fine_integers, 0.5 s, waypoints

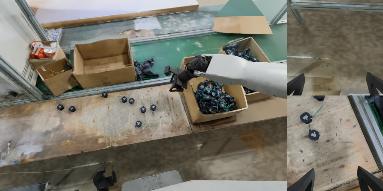R 576 -192 186, 19 43 -88, 92 -39 0, 60. L 261 288 -215, 69 0 -72, 1 -100 0, 89. Base. Head -12 58. Camera 167 47 837, 50 -10 -86, -21 -98 -1
57609,-19249,18618,-23526,-15551,-5846,6005,26127,28786,-21519,-29122,-104,-11750,8896,0,0,0,-2108,10167

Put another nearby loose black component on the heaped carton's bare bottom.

54108,-10094,10246,-23406,-15586,-5584,6042,26123,28796,-21533,-29118,-112,-11747,8896,-2,-1,1,-2108,10167
